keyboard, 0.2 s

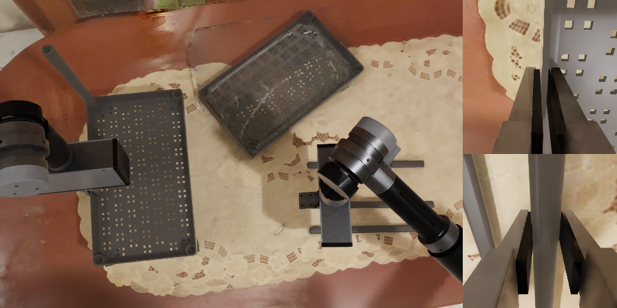R 193 836 86, 20 98 0, -1 0 100, 13. L -219 769 102, 1 99 -13, 99 1 11, 3. Camera 872, 1 98 21, 100 -1 0

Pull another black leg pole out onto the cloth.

R> a1 f10 x13 L> x3
